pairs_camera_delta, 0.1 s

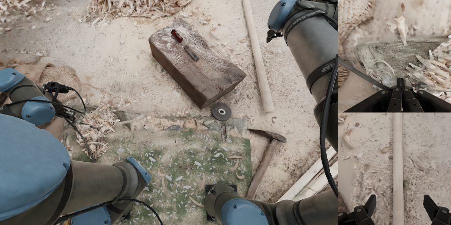R 484 -322 679, 1 3 100, 100 1 -1, 88. L -465 30 730, 6 40 91, 98 14 -13, 0. Camera 752, 0 -28 -96

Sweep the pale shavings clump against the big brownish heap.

R: position x=+0 y=+0 z=+0 | L: position x=+6 y=+6 z=+17 rotation rx=+0.0 ry=+0.1 rz=+0.4 grip=-1
